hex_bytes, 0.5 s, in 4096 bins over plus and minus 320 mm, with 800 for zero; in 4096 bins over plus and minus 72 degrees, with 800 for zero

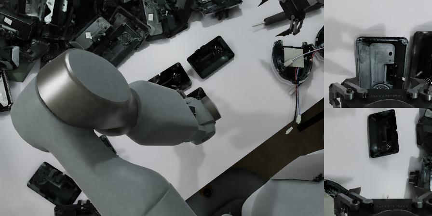R 318 805 551, -39 91 14, -53 -34 77, 102. L 81 924 310, 4 92 39, -55 -31 78, 100. Camera 947, 0 95 32, 100 0 0

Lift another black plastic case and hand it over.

80080080080080080000080580372B8038047FC000
